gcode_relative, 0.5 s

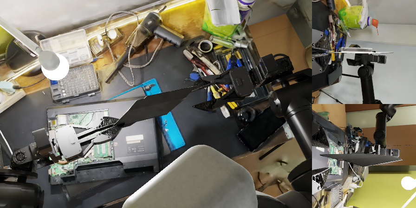R 312 -168 173, 10 99 -7, 99 -11 -2, 37. L 321 46 221, -1 -99 -16, -100 -1 9, 2. Camera 159 16 1155, 18 -8 -98, -40 -91 0

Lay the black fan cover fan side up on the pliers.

T1 G91 G1 X0.1 Y10.7 Z-0.6 A0.8 B-1.0 C2.4 S35.9
T2 G91 G1 X0.6 Y-4.8 Z-0.7 A-2.0 B-4.8 C-3.2 S0.0
